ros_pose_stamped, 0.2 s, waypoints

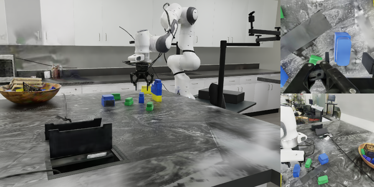R 461 3 79, 1 0 -100, -64 77 -1, 64. Camera 1552 961 325, -73 -65 -18, -67 75 1
pose: {position: {x: 0.4615, y: 0.0034, z: 0.0787}, orientation: {x: -0.340, y: 0.941, z: -0.002, w: 0.004}}
gripper: {position: 0.0635}

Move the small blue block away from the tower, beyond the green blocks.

pose: {position: {x: 0.4628, y: 0.0019, z: 0.0507}, orientation: {x: -0.337, y: 0.942, z: -0.001, w: 0.002}}
